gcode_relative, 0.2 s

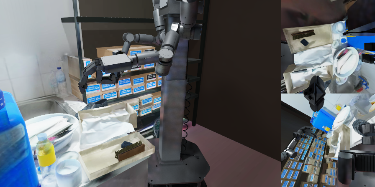R 399 -154 276, 22 98 0, 14 -3 99, 113, tips -60 -33 151, -97 -161 147, -73 -182 144, -6 -90 64. L 403 399 345, 11 -41 -91, 77 61 -18, 117, tips -61 52 145, -88 182 129, -68 210 124, -11 105 32. Base. Camera 310 1173 581, -7 -94 -34, -100 8 0

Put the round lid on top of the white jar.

T1 G91 G1 X0.0 Y0.0 Z0.0 A0.0 B0.0 C0.0 S113.4
T2 G91 G1 X0.0 Y0.0 Z0.0 A0.0 B0.0 C0.0 S118.3
M100 (base) 10.2 -0.8 -0.3
